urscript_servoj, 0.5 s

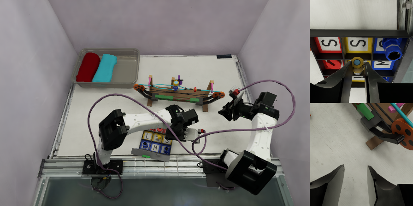R joints -31 60 49 -56 -58 -62, 237 -297 176, 61 61 -50, 71 -71 0, 34. L joints -70 113 91 -61 4 32, 134 -43 76, -2 -14 -99, -98 21 -1, 17. Camera -172 23 944, 51 2 -86, 0 -100 -2
servoj([-0.5335, 1.0466, 0.8532, -0.9729, -1.0051, -1.0904]) # right
rq_move(150) # right
servoj([-1.2274, 1.9651, 1.5817, -1.0584, 0.0684, 0.5616]) # left
rq_move(202) # left

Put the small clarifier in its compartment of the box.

servoj([-0.5324, 1.0432, 0.8463, -0.9742, -1.0071, -1.0920]) # right
rq_move(151) # right
servoj([-1.2196, 1.9894, 1.4967, -0.9413, 0.0730, 0.5777]) # left
rq_move(255) # left
